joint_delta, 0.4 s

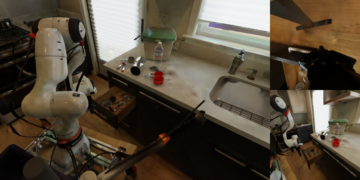R joints 28 32 -4 -147 -42 169 74, 315 151 -244, -7 -20 -98, 14 97 -21, 0. Camera -264 -474 651, 70 31 -65, 41 -91 0

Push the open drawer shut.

R593543384588444489590501
